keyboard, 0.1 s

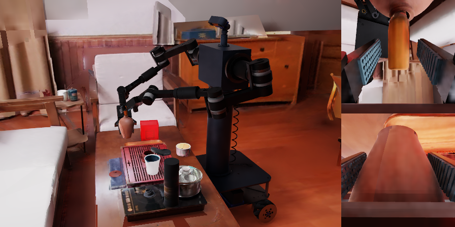R -285 831 1911, 18 62 -76, 97 0 24, 76. L -290 676 1919, -56 56 61, -74 0 -68, 49. Camera 919, 0 34 94, 100 0 0

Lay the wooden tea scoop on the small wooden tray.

R> x20
